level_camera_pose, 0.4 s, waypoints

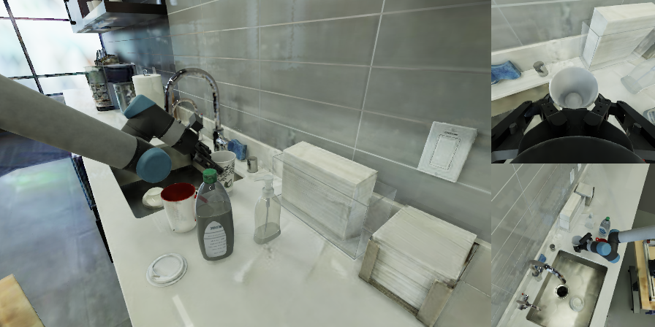R -94 347 681, 69 71 17, 25 -1 -97, 80. Camera 461, -1 45 89, 100 2 0
R476587420569571517525499403080

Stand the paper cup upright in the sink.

R450585444562567541555500417080
